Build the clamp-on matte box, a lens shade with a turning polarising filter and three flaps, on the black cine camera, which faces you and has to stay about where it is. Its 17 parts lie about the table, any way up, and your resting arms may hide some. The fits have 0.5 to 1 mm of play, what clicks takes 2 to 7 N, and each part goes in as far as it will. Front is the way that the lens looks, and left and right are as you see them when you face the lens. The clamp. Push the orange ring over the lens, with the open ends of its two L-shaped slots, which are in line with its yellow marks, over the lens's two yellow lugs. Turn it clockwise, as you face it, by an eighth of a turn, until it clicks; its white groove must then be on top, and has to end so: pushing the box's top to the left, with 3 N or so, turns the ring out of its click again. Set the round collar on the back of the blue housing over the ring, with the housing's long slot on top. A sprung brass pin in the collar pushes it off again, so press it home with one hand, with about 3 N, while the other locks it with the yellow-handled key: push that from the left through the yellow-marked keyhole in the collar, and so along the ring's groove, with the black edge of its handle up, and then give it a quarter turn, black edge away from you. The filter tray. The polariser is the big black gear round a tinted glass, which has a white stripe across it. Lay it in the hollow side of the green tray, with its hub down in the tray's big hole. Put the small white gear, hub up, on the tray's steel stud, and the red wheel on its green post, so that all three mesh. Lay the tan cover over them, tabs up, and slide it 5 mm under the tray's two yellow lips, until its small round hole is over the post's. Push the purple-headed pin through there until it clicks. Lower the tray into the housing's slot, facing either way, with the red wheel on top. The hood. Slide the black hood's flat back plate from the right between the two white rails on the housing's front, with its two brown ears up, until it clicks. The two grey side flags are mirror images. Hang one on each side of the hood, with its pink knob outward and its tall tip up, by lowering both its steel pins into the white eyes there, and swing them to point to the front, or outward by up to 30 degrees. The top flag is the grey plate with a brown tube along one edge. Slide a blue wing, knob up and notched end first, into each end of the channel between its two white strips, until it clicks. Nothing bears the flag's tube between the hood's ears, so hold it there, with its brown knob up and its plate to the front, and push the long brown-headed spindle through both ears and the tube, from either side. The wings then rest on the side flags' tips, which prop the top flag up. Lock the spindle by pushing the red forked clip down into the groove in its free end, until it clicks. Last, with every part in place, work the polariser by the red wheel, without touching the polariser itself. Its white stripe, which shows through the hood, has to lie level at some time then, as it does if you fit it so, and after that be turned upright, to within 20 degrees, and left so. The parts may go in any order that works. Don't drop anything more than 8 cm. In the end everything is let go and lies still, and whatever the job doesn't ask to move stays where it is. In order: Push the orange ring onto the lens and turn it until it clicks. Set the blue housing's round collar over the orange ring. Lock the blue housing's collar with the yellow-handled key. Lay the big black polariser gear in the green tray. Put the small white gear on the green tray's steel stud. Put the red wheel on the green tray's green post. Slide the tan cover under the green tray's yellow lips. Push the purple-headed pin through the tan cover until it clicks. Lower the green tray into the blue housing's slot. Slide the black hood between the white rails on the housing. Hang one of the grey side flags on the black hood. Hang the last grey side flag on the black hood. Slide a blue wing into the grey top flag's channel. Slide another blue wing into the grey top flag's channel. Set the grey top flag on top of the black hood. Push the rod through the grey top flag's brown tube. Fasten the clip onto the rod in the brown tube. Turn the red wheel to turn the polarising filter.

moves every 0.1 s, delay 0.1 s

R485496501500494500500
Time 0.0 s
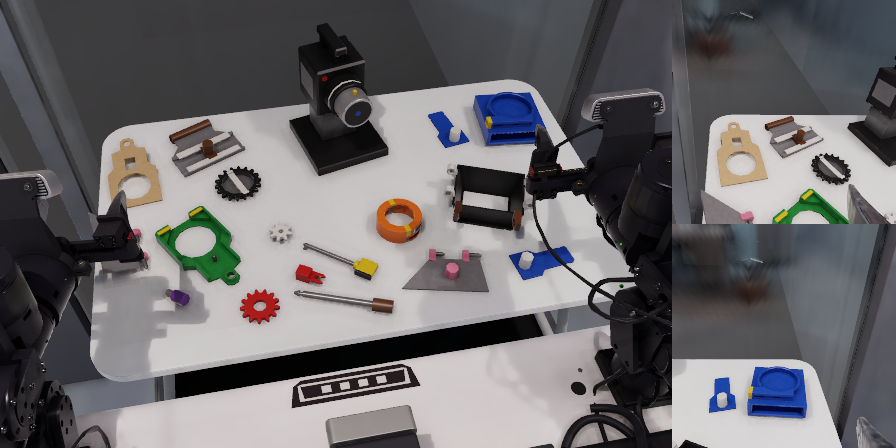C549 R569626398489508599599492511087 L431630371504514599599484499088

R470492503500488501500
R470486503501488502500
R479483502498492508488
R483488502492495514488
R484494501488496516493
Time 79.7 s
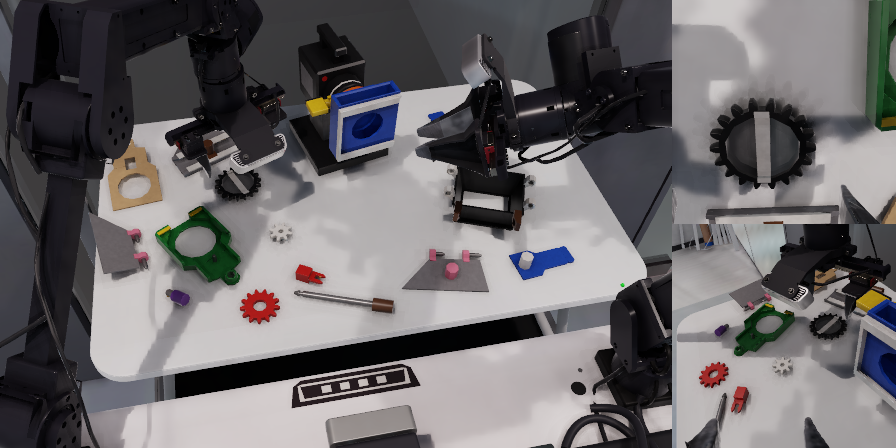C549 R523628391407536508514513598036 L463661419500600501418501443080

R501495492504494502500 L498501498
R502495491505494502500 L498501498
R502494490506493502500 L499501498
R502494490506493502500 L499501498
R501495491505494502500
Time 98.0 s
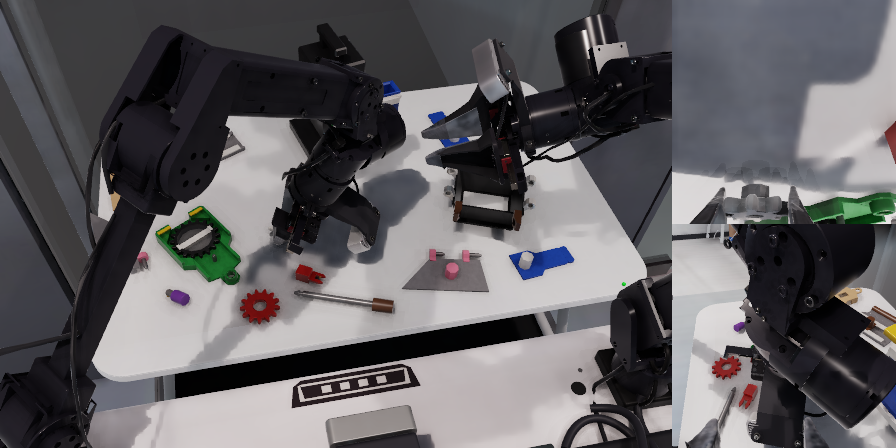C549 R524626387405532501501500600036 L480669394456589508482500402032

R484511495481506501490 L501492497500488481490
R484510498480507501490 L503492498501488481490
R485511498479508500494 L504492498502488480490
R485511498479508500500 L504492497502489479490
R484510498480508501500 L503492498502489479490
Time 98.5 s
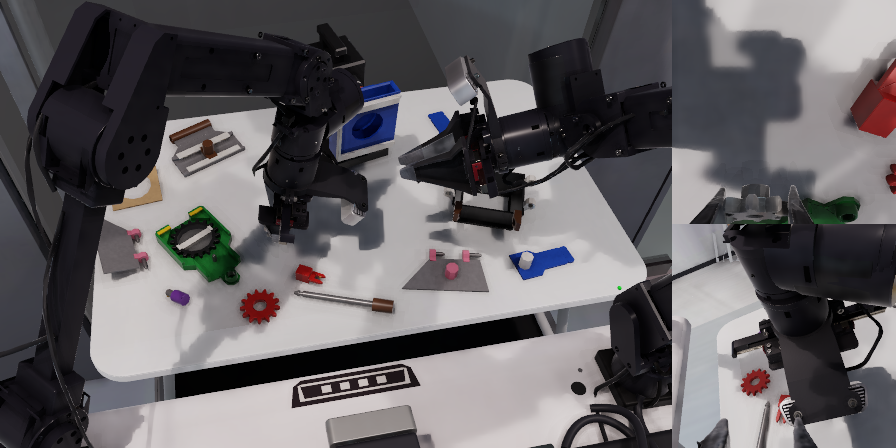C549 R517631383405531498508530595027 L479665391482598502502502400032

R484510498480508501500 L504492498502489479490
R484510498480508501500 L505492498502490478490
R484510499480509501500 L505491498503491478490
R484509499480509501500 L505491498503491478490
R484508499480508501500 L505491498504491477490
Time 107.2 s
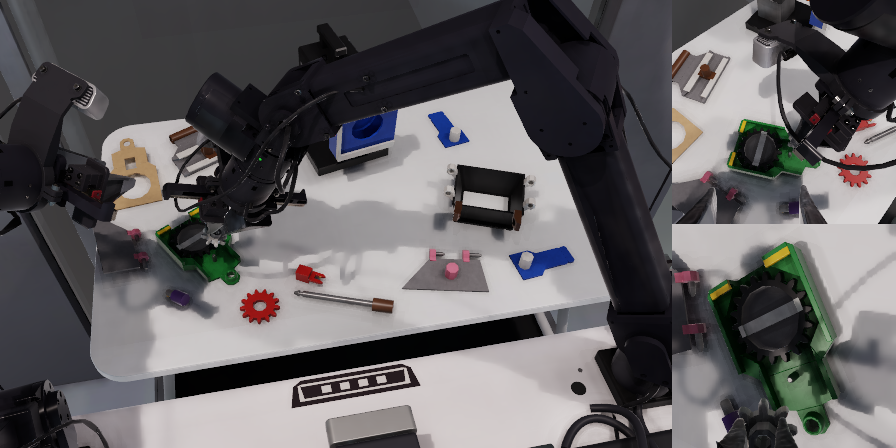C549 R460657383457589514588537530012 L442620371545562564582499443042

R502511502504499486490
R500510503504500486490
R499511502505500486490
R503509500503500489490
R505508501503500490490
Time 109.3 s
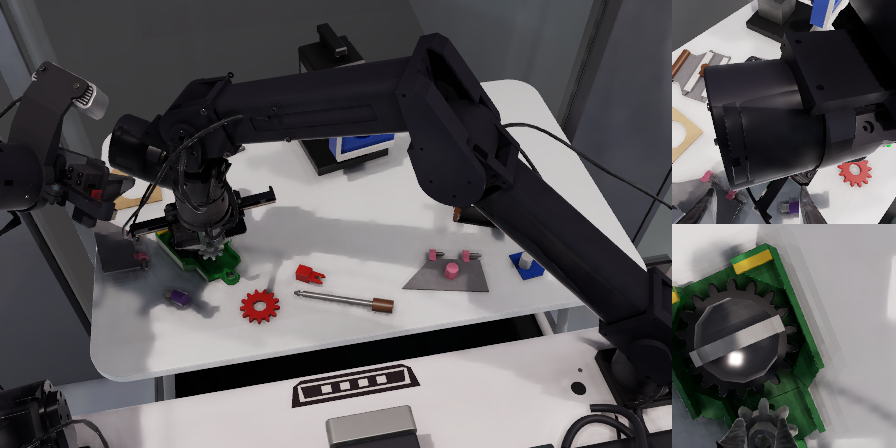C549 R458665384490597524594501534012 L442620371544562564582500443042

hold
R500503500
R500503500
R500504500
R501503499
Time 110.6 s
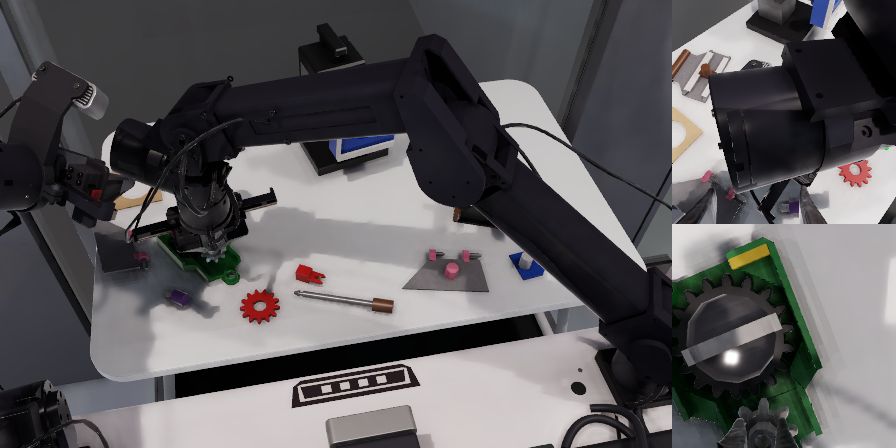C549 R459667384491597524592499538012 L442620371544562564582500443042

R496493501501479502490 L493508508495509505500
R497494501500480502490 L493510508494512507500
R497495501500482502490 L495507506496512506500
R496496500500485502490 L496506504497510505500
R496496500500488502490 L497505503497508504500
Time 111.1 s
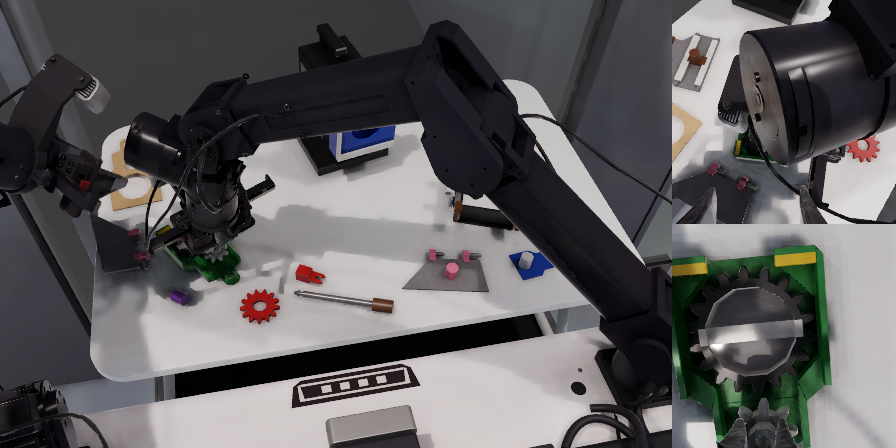C549 R459667384484596521578499563012 L438623375547571553575500434042

R497495499500489502490 L497504503497507504500
R498495500500489502490 L496505503497507504500
R498495500500490502490 L496506502497506504500
R497496500499492502490 L497505501498505503500
R497496500499487502490 L498503500499503502500
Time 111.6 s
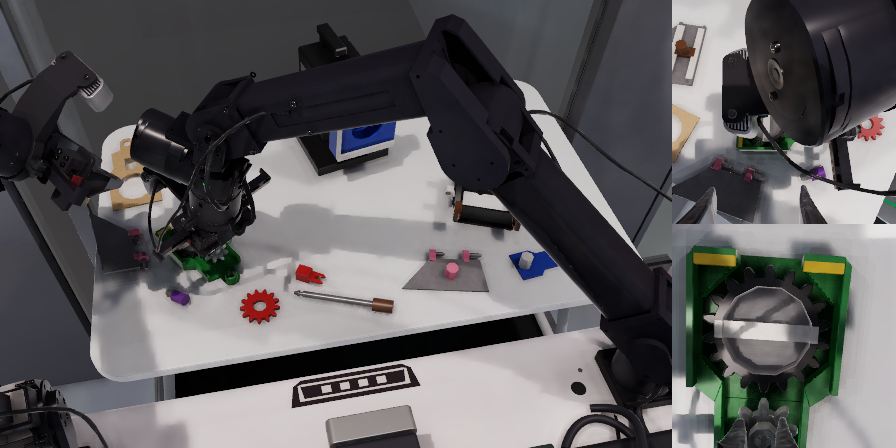C549 R459667384481596519568499574012 L437625377548576544568500427042

R497495500500482503490
R497495499500479503490
R497495500501479503490
R497495500500486502490
R496495499500493502490
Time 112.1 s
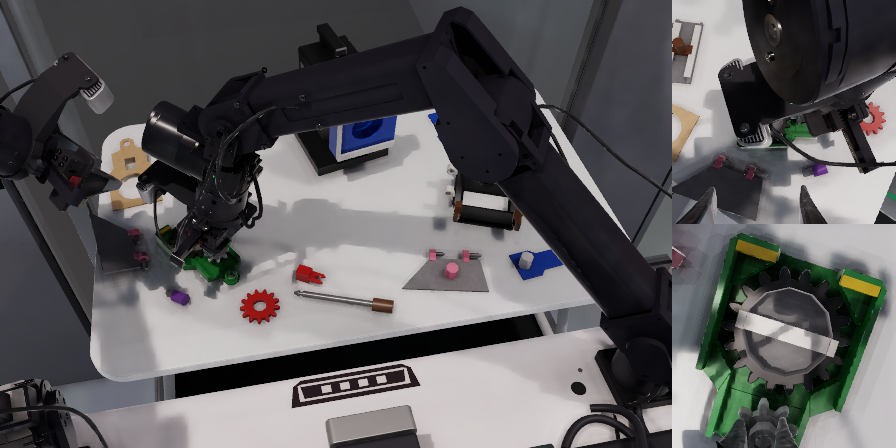C549 R459667384477596513547499588012 L436626377548577543566500425042

R496495499499497502490
R497496499
R498496499
R498497499
R499497499
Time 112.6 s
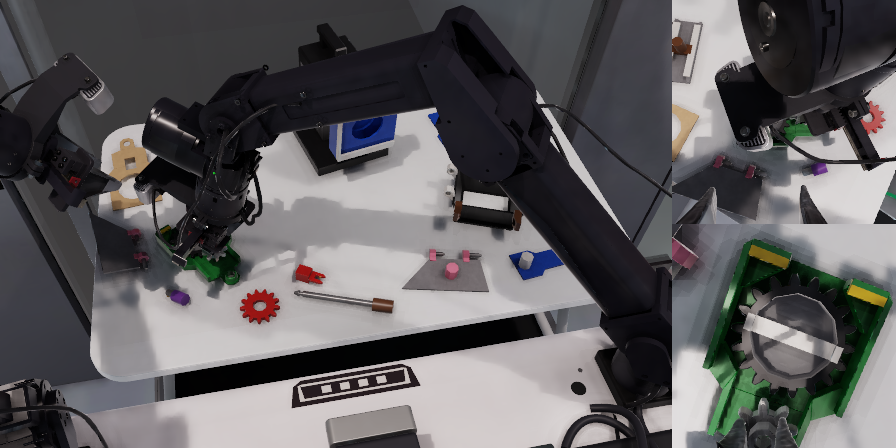C549 R459666384476596512544500590012 L436626377548577543566500425042

R499498500
R499498500
hold
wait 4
R500503500
R500506500
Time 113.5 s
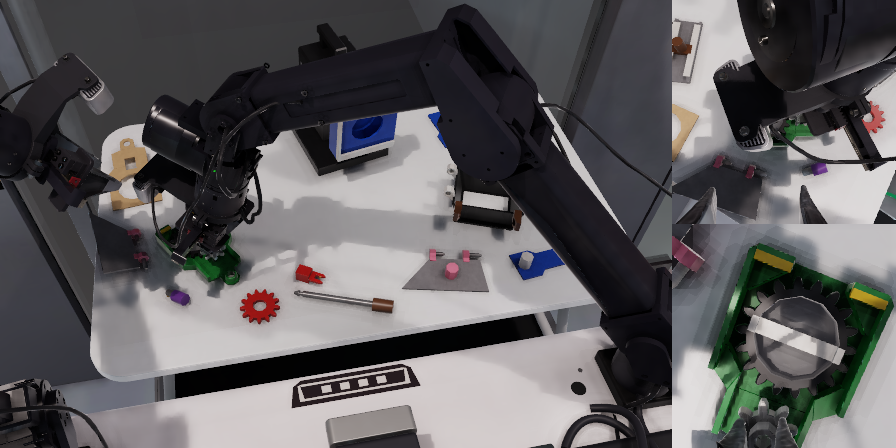C549 R458666384474596511543501590012 L436626377548577543566500425042

R500506500
R500505500
R500505500
R500505500
R500506500
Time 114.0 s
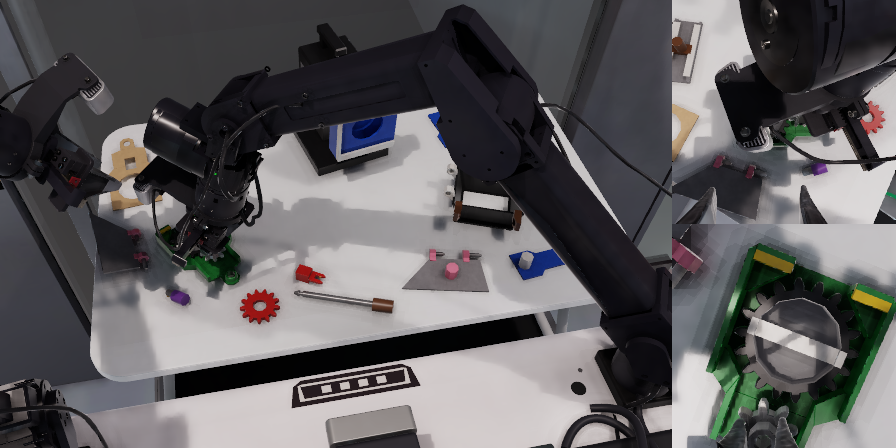C549 R458666384474596512543501590012 L436626377548577543566500425042

R501507499
R501508499
R501510499
R501511500
R501511499
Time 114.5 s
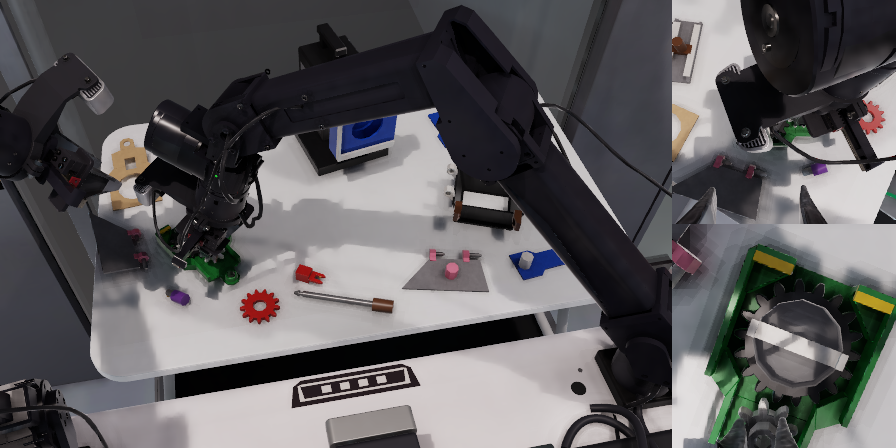C549 R458668384473596512543501590012 L436626377548577543566500425042

R501510499
R501509500
R501509500
R501508500
R501506499
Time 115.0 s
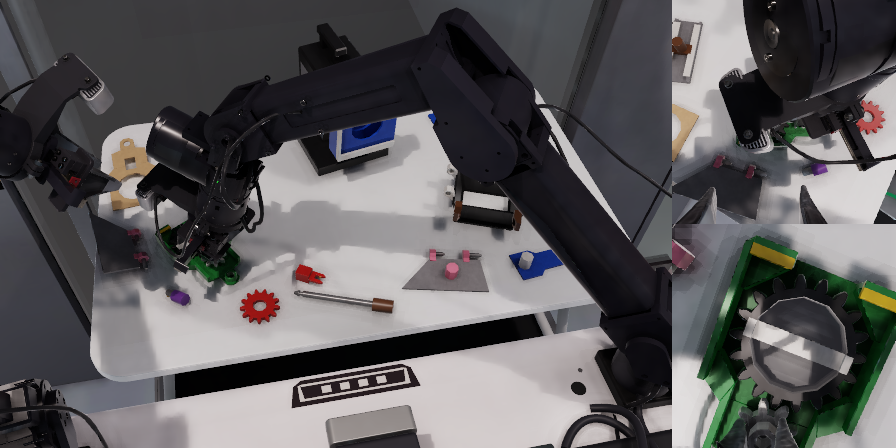C549 R458669384473596512543501590012 L436626377548577543566500425042

R501506500
R501506499
R501504500
R500502500
R500502500
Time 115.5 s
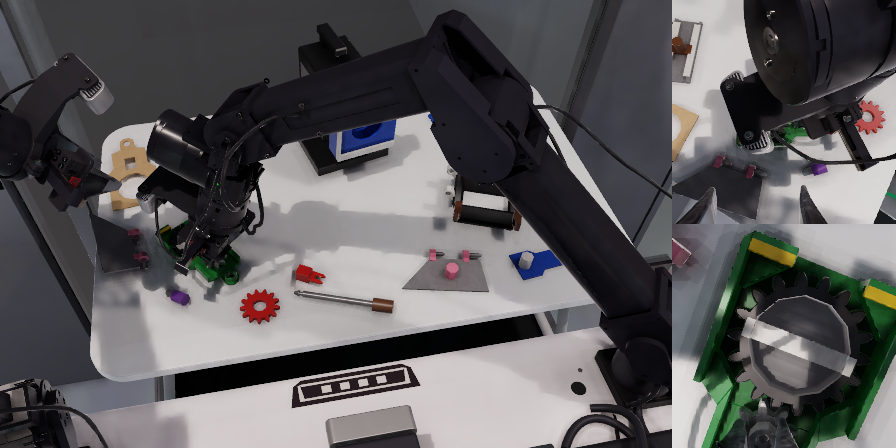C549 R458670384474596512543501590012 L436626377548577543566500425042

R501502500
R501502499
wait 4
R501501500500500499514 L497492494499492500500
R501501500500500499506 L493485487498484500500
R505487497500501499500 L490481483497478500500
R511473495501503499500 L489483483495477500500
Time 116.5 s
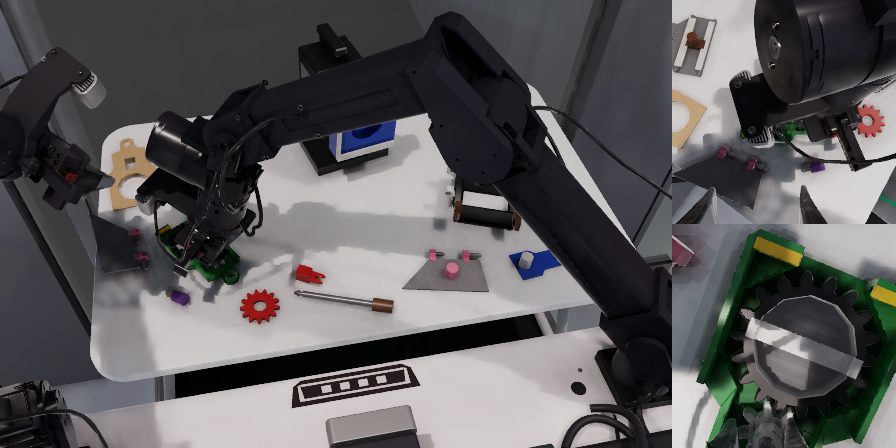C549 R458671383474596511543501590019 L435622374542577548574501433042

R518469485500505499540 L489484485495479500500
R518470478501508502540 L490486487496481500500
R519477476500509502531 L491488489497483501500
R518483478501509502512 L492489489497484501500
R515486481501508502500 L492489490498485500500
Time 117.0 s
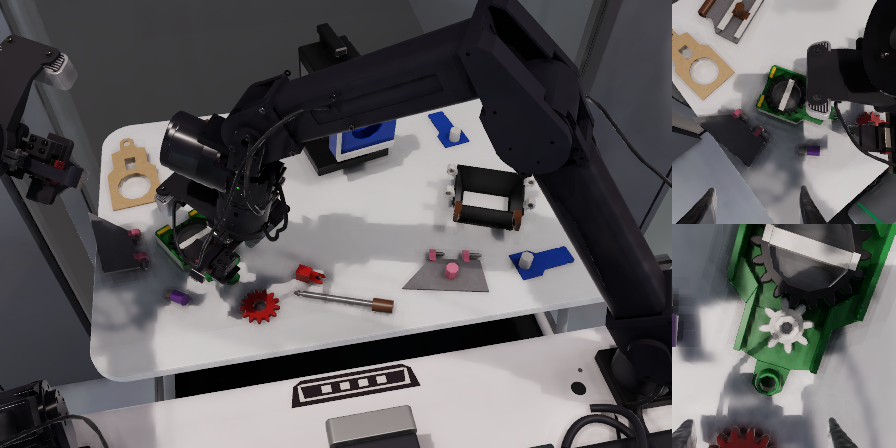C549 R468663374479597512551500586060 L431614367527580554590499457042

R512488483501507502500 L493491492498487500500
R509489486501506503500 L494493494498490501500
R505490492501505503500 L495495496499493501500
R502495495501505503500 L495495495499492501500
R501498496502504503500 L495494495499491501500
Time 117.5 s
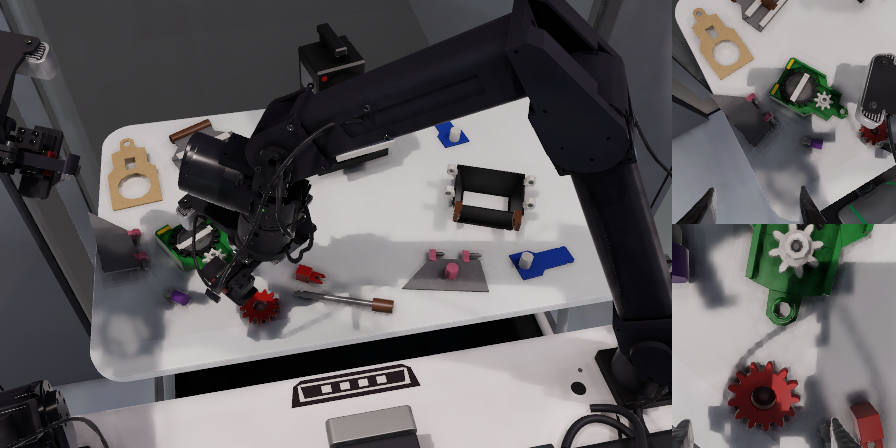C549 R475661367480597513558500582061 L429611364518581556596499472042

R500499496502503502500 L495493495499492500500
R499497497501503503500 L495494496499493500500
R499497499501503503500 L496495496499493501500
R499498498501503503500 L495495496500493501500
R498497497502503503500 L495494496500493501500
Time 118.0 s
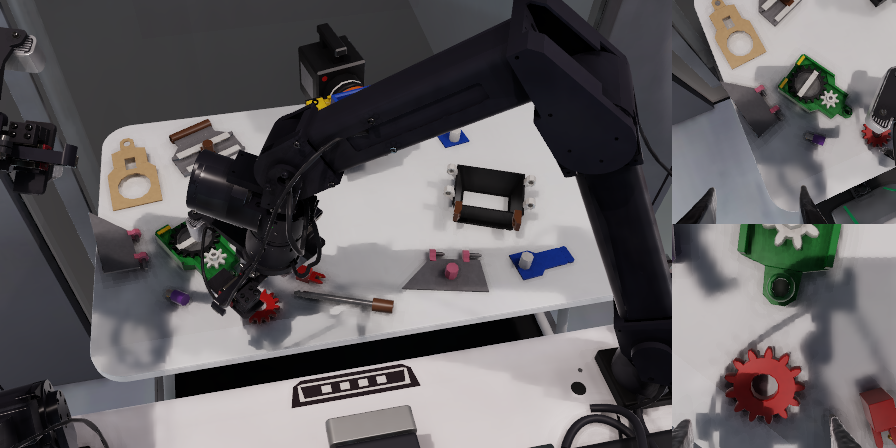C549 R477664364481597514561500579061 L428608362512582556598498481042

R498495499502502502500 L496496497500495501500
R497493501502502502500 L497498499500496501500
R497493502501501503500 L498499500
R497493502 L498499501
R496492502 L498499501
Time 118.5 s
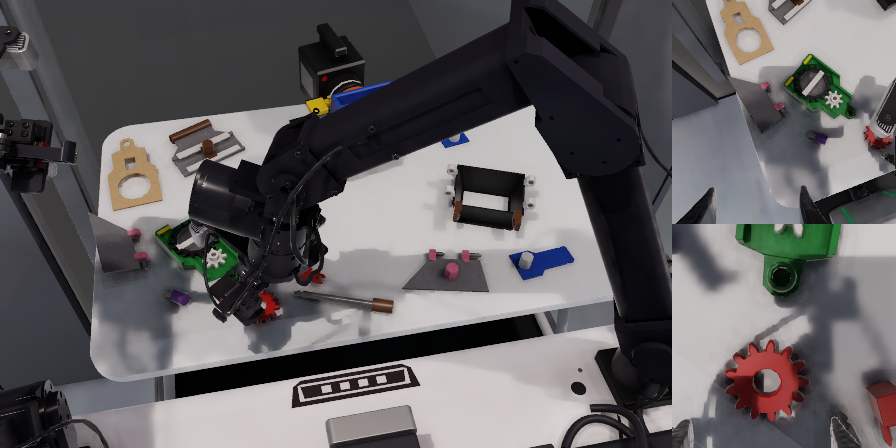C549 R477665363481597515562500578061 L428607360509582556599499486042

R496492502 L497499501
R496492502 L498499501
R496494502
R497496501
R498498500
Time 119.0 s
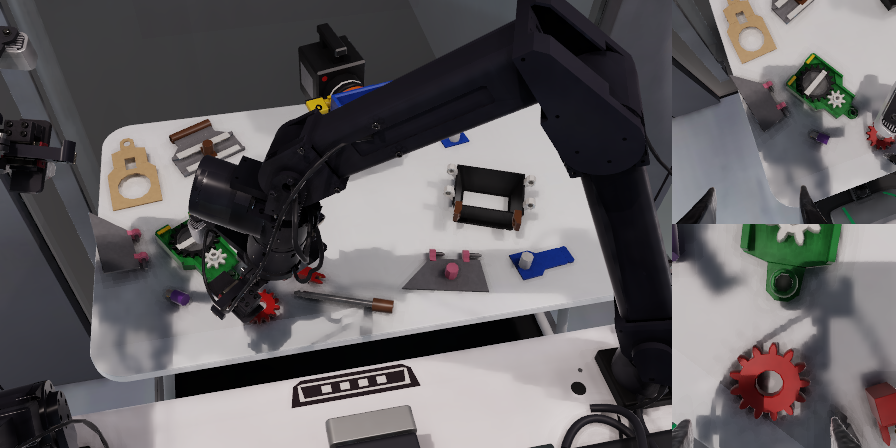C549 R477664363480597516562501578061 L427607360508582556599499487042

hold
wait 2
R499508502
R497514504
R498519503
R501516502
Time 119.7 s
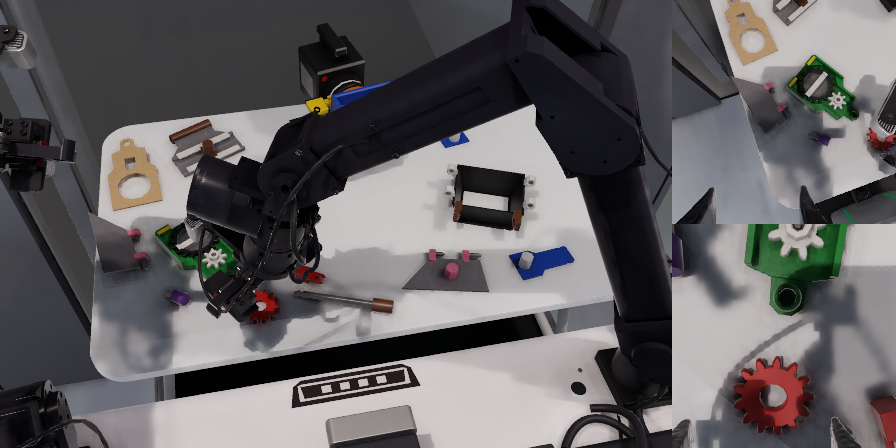C549 R475665364478596516563502578061 L427607361508582557599499487042

R500513501
R499512500
R500513500
R501512500
R501510499
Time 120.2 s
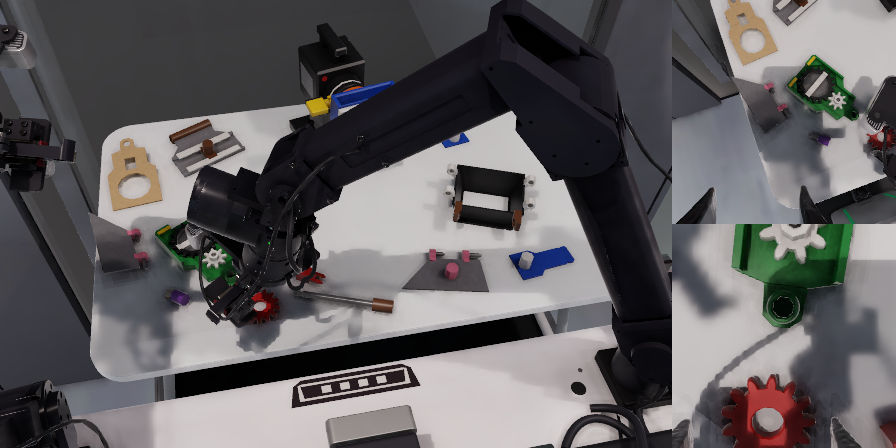C549 R474669365478596516563501577061 L427607361508582557599499487042

R501510499
R501511500
R501510500
R502507499500500498476
R503506499500500498476
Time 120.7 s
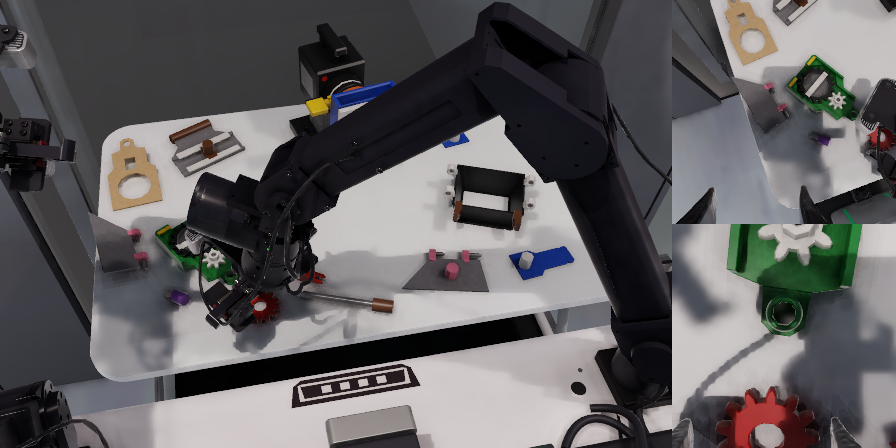C549 R474672366478596516563501577057 L427607361508582557599499487042

R503505499500500498486
R503505499500499498495
R503505499500499498495
R503505499500500498495
R503505499500500498505
R503504499
R503504499
R503504499
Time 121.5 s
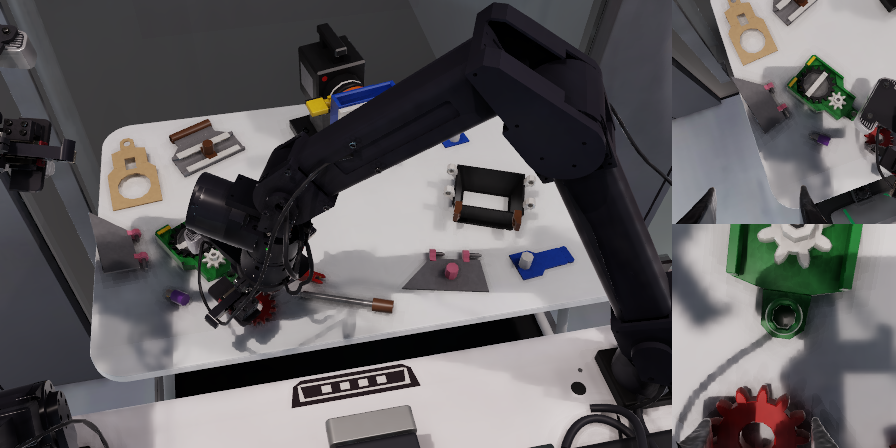C549 R473672366478596517563501577043 L427607361508582557599499487042

R503504499
R503504499
R504504499
R503504499
R503504499500500499520
R503504499500500499520
R503504498499499499513
R503504496
R503504496
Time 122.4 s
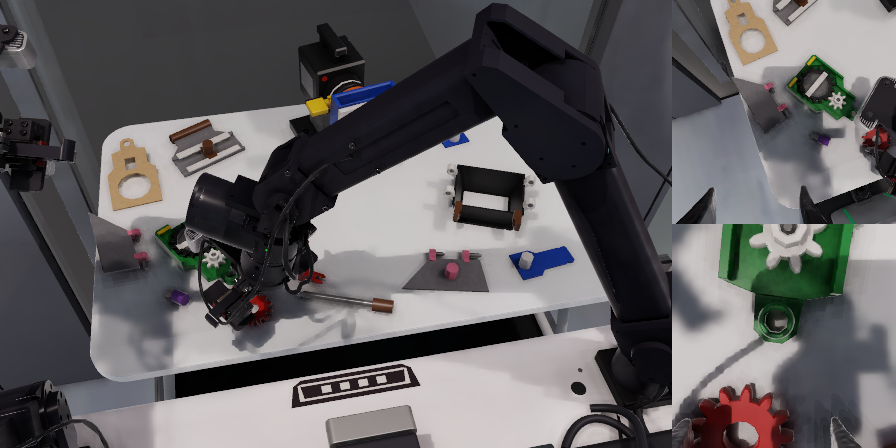C549 R474672367478596519564499577062 L427607361508582557599499487042

R503504496
R502504496
R505491494
R508478491
R509473491
R504472494
R501483496
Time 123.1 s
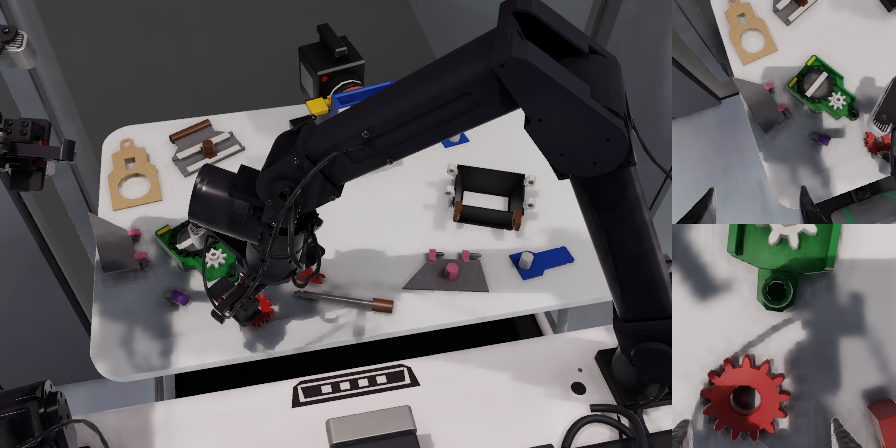C549 R476666365481597517563499578062 L427607361508582557599499487042

R500491497
R498494498
R498494499
R498494499
R497494499
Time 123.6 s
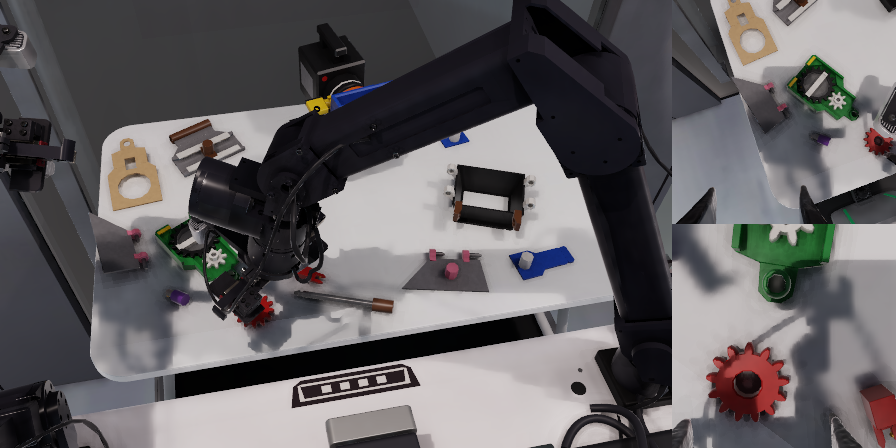C549 R477664364481597517562499578062 L427607361508582557599499487042

R498496499
R499497499
hold
hold
hold
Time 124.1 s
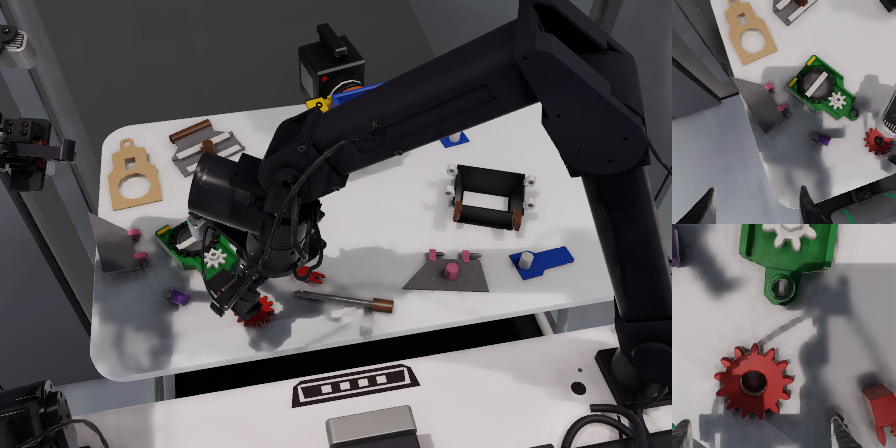C549 R477663364479597516563500578062 L427607361508582557599499487042

hold
R496508499500498500500
R493515499500496500500
R491519499500495500500
R492515499500496500500
R494512500
R495511501
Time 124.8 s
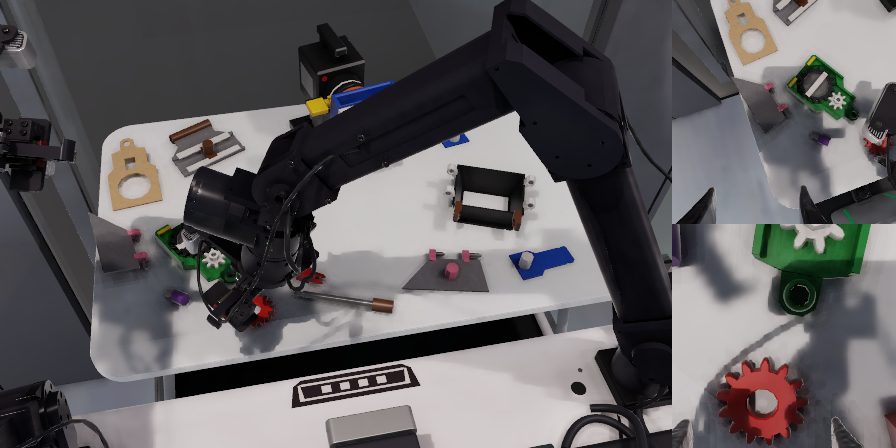C549 R474668363479597515560501580062 L427607361508582557599499487042

R496511502
R498511502
R498508502
R499508502
R499510502
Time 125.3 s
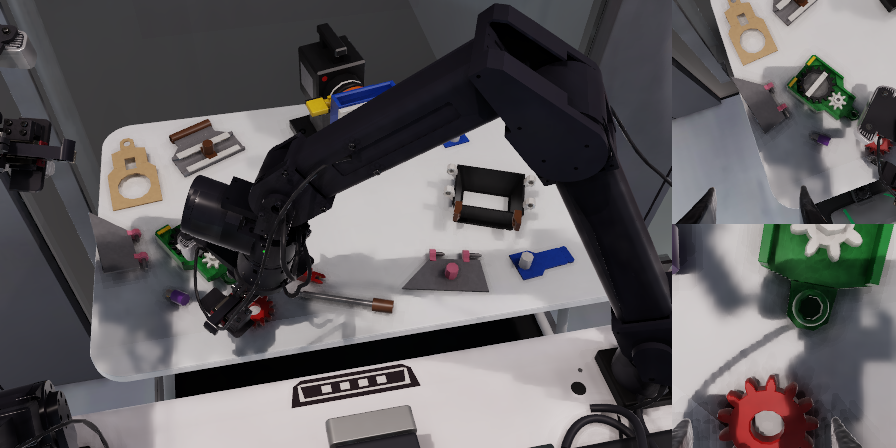C549 R473671364478596515559501581062 L427607361508582557599499487042

R499508502
R500506502501499499476
R500504502501499500476
R500504502501499500486
R501504502500500499490
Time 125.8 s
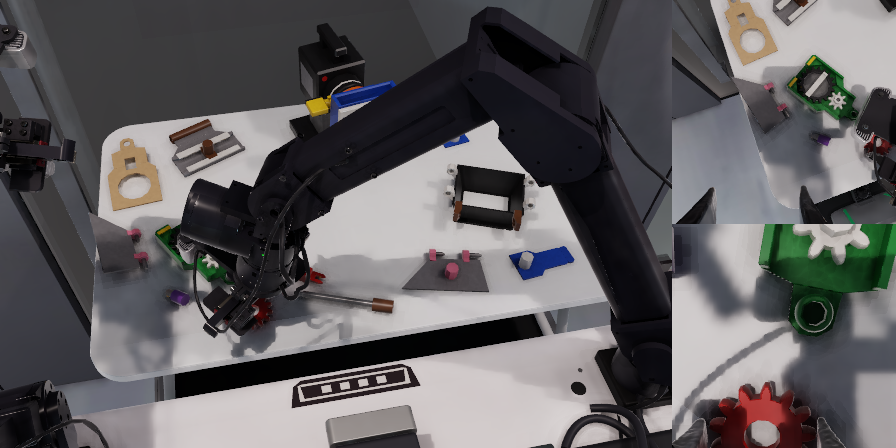C549 R472672364478596515559501581048 L427607361508582557599499487042

R501504501500500499490
R501504501500500499490
R501503501
R501503501
R501503500
R501503500
R502503500
R502503500
R502503500
R501503500
R500490503 L504507507501508499500
R498477506501501500490 L508515513502517499500
R491475517501503500490 L510517516502520499500
R483477527501504501490 L510515515503520500500
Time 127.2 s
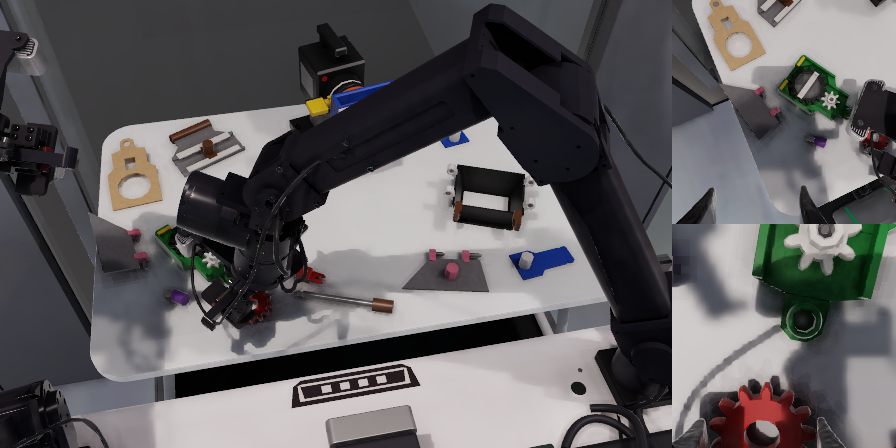C549 R471669366479597515559500581048 L428611363515582556597498476042

R484485528501503501490 L509511512504517500500
R491500522501502499490 L510513513503518499500
R491508516501502499490 L511516516503521499500
R494505509 L511517516504521499500
R497499504 L510514513504519499500
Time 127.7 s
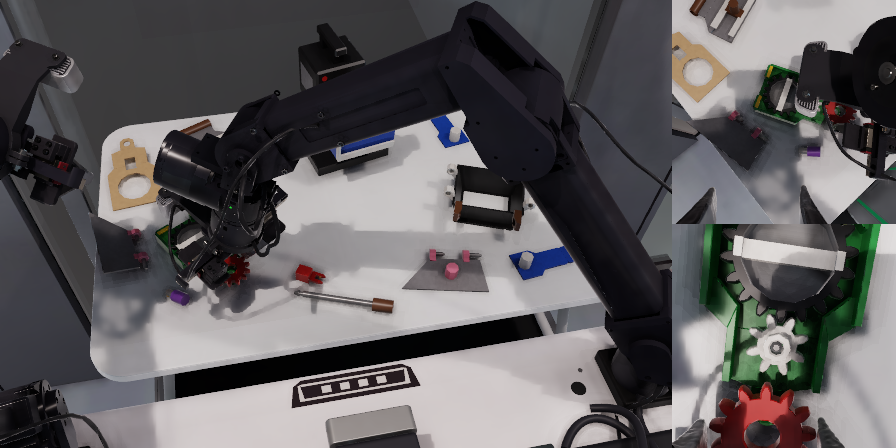C549 R465668376479596518563499577048 L432618370532580551586498450042

R498494502 L509510511504516499500
R499495501 L507506506503510499500
R499496501 L506505504502508499500
R499496501 L506505504501508499500
R499496500 L506506505501509499500
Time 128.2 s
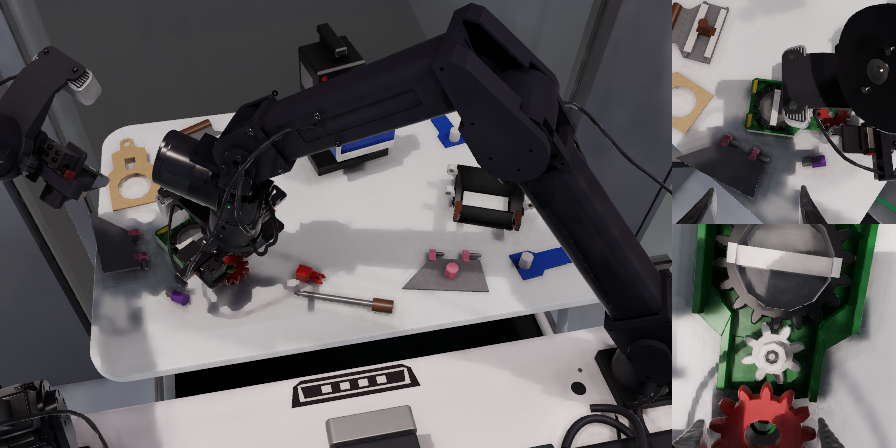C549 R464668377479596518564499577048 L434623374540578547576500435042

R500497500 L507505504502509498500
R499497500 L507504504502508498500
R499497500 L507504504501508498500
R499498500 L506504503501507498500
L504501501501504499500
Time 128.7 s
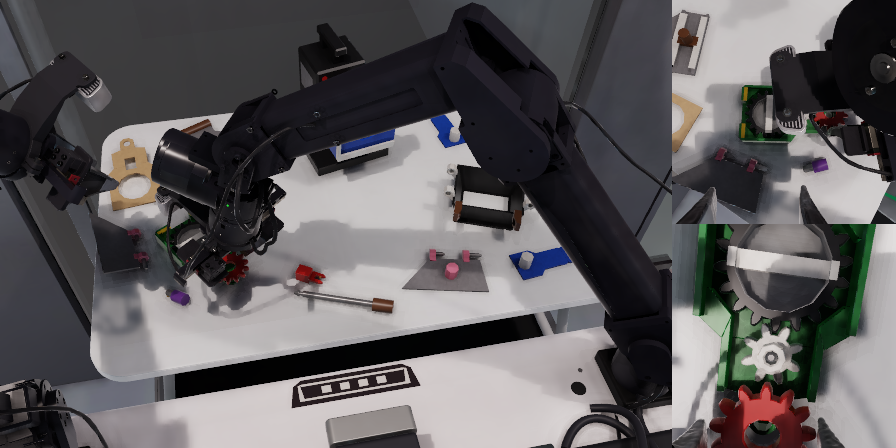C549 R464668377479596518564499577048 L436626377546578543569500428042

L503498500501502499500
L503498499
L503498499
L503498499
L503498499
L502499499
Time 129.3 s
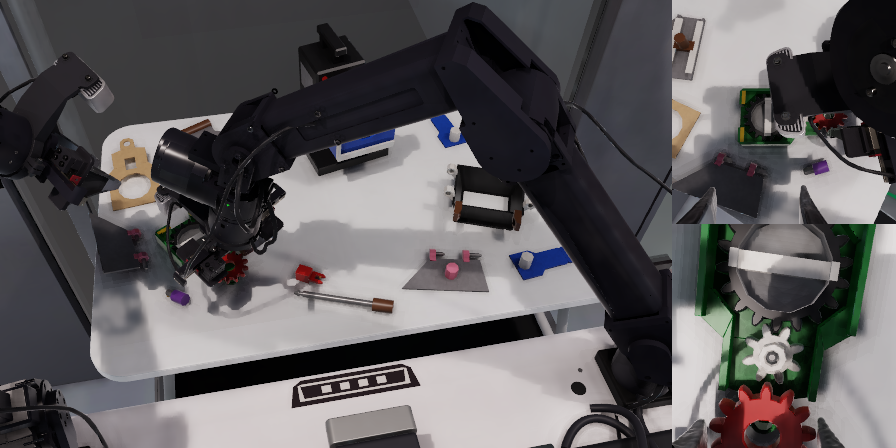C549 R464667377479596518564499577048 L436626377547577543567500426042

hold
hold
hold
R500503500499502501490
R500506499499503501490
R500506499499503501490
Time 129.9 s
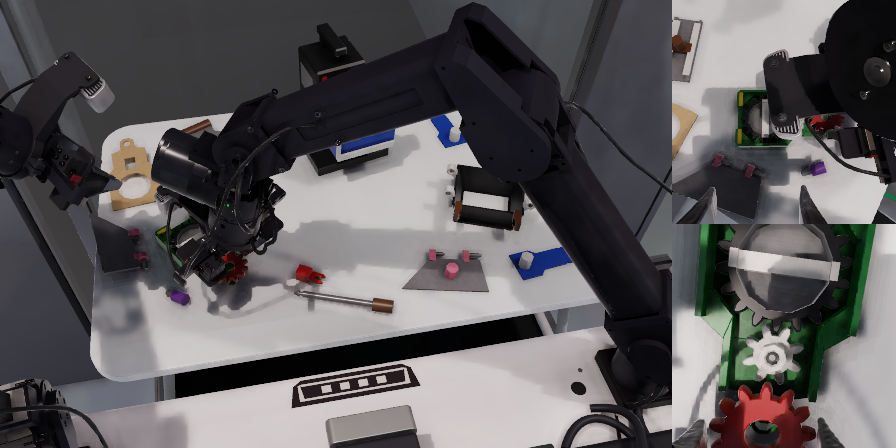C549 R464668377479596518564499577048 L436626377548577543567500426042

R500505499
R500505499
R500505499
R500506500
R501507499
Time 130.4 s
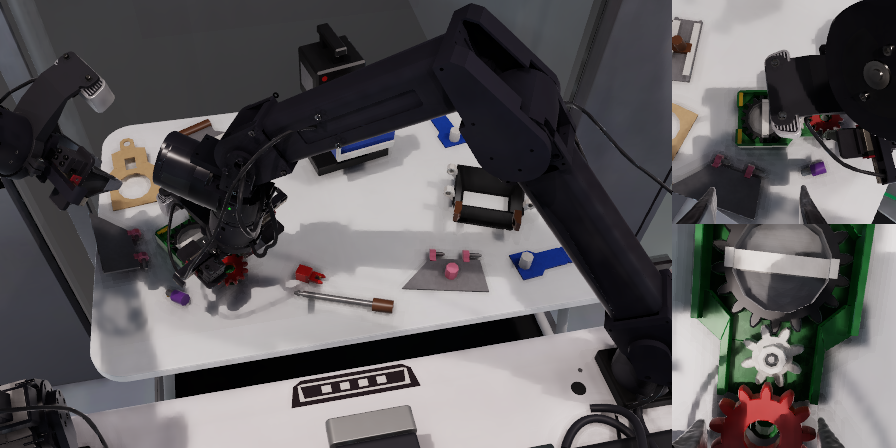C549 R464668377478596519565500576048 L436626377548577543567500426042

R501507499
R501508499
R501508500
R501509499
R501509499
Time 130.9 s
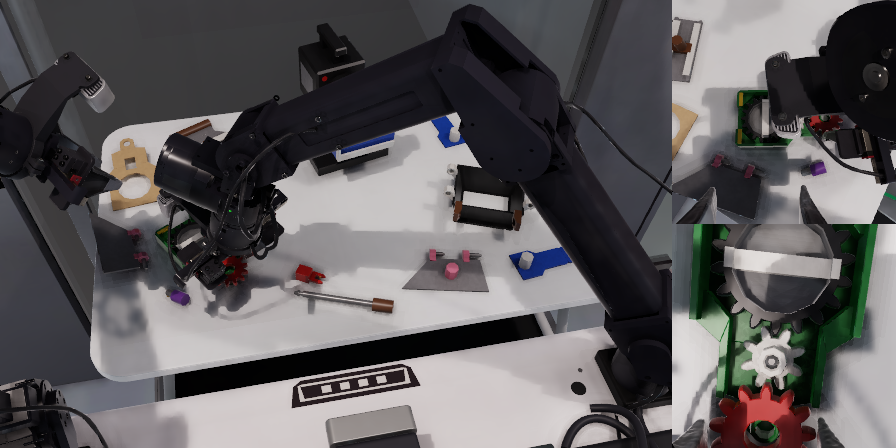C549 R464669377478596519565500576048 L436626377548577543567500426042

R501508499
R501507500
R501506499
R501506500
R501506500
R501506499
R501504499
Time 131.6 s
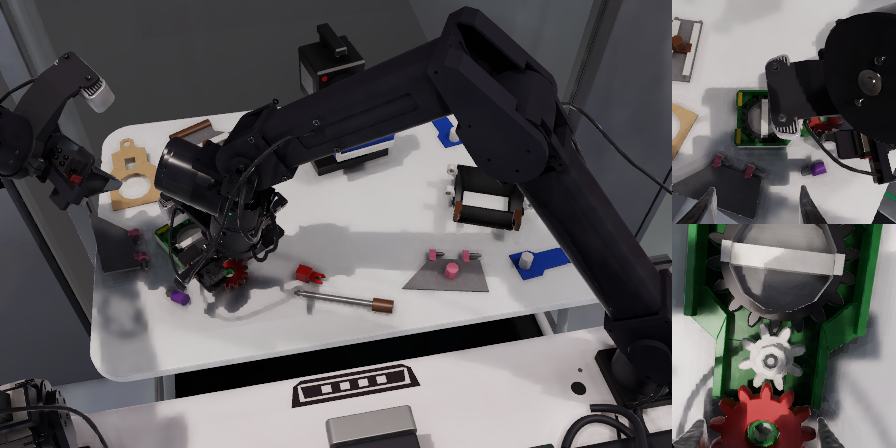C549 R464671377478596519566500576048 L436626377548577543567500426042

hold
hold
R500500500499500501518
R500500500499500501518
R504488498501498502512
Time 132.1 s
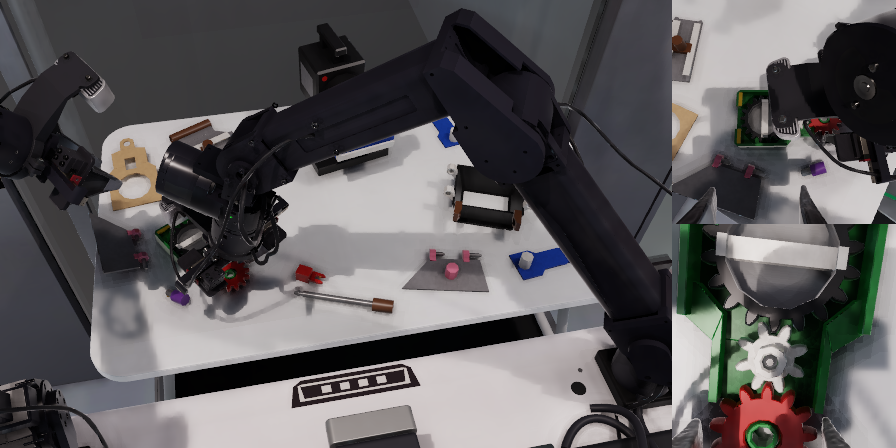C549 R464672377478596518566501575058 L436626377548577543567500426042

R507475497503496505500
R509472498505492510500 L497508511497493501500
R510477500507488515500 L495515521493486502500
R512484501508487516500 L490520529491481503540
R511483503509487517500 L488521530490479503540
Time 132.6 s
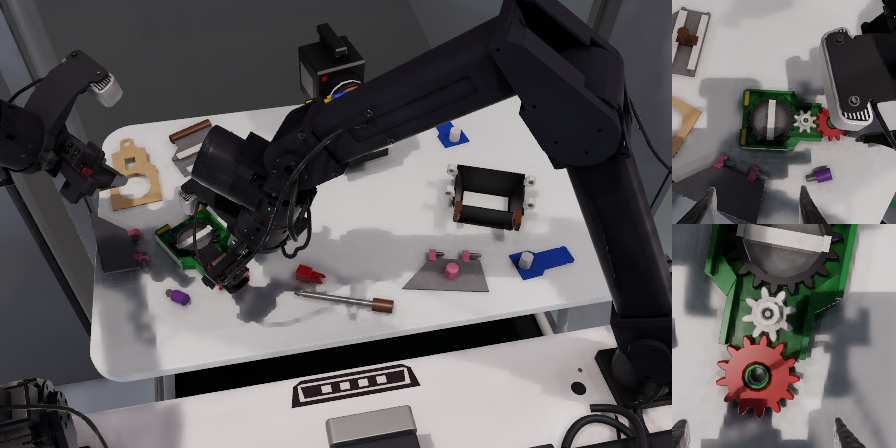C549 R471664375465592520558504582064 L436629381544580542573496432049

R510482503509486518500 L488520530491478504527
R510482503509486518500 L489520530491478504509
R511482503509486518500 L488520530491478504500
R511482503509486518500 L488520530491478504500
R511482502509485518500 L488520529491478504500
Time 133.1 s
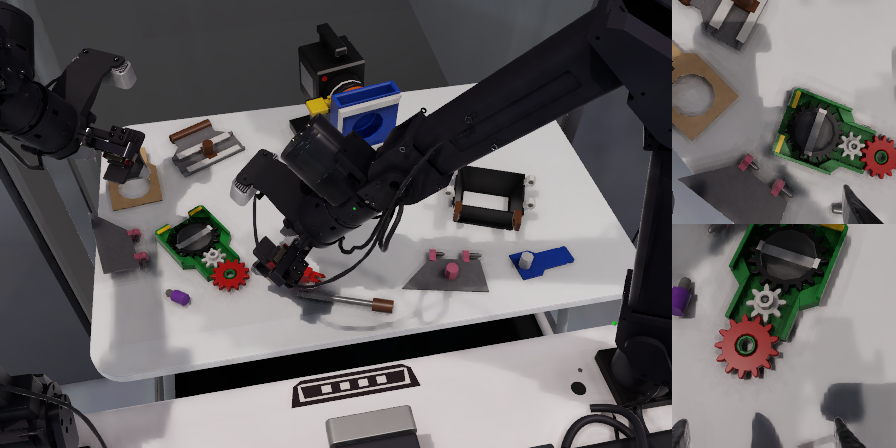C549 R479658376440577520540507591064 L433639395527588539590491458083

R512482501509485518500 L488520528491478504500
R513483501509485518500 L488520527491478504500
R513483500510485518500 L489521527491478504500
R514482500510485518500 L489521526491479504500
R514481500510485519500 L489522524490479504500
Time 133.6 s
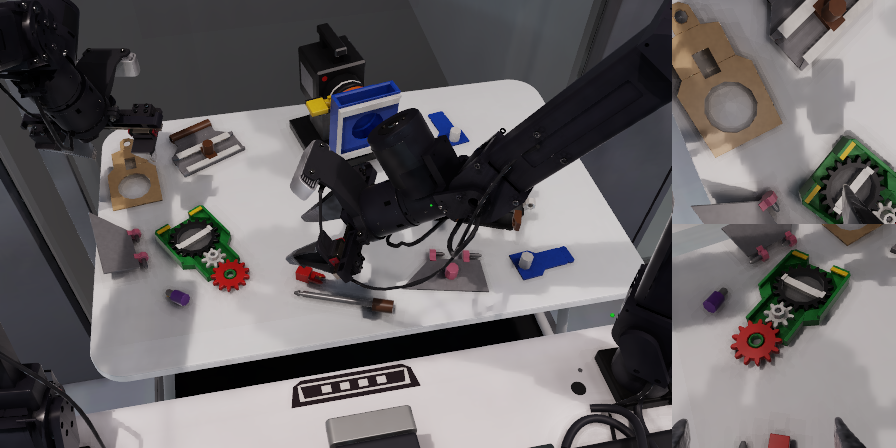C549 R488653377419557513519504598064 L429648408513594531599491489083

R515482500510485519500 L489523522490478504500
R514483498510486517500 L489523520490479504500
R508487498507490512500 L491515511493486503500
R507490498506491510500 L492513507494488503500
R509492498506491509500 L493513507494488504500
